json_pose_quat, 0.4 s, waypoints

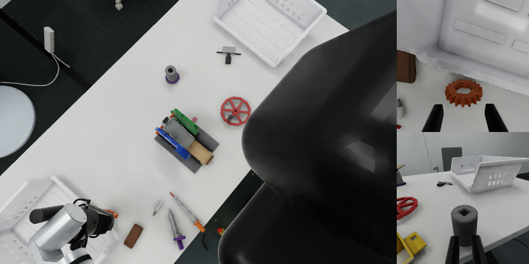R 16 -355 59, 92 -36 -17, -36 -93 0, 17. L 333 405 84, -6 -3 -100, 94 34 -7, 52. Camera 170 86 932, 13 -14 -98, -75 -66 0
{"right": {"position": [0.016, -0.355, 0.059], "rotation": [0.121, 0.751, -0.141, 0.634], "gripper": 0.017}, "left": {"position": [0.333, 0.405, 0.084], "rotation": [0.018, -0.574, -0.818, 0.029], "gripper": 0.052}}

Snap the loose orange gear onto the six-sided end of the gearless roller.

{"right": {"position": [0.017, -0.355, 0.059], "rotation": [0.120, 0.752, -0.144, 0.632], "gripper": 0.064}, "left": {"position": [0.331, 0.405, 0.064], "rotation": [0.021, -0.567, -0.823, 0.034], "gripper": 0.082}}
